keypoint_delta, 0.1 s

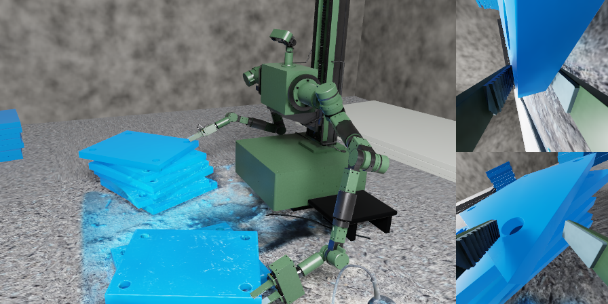R -215 720 2193, -87 37 -32, -21 31 93, 86. L 95 885 1045, -85 37 -38, 34 93 14, 48. Camera 965, 0 34 94, 100 0 0

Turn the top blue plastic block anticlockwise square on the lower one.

R500500500499501504501498496 L506497508486457489516539502
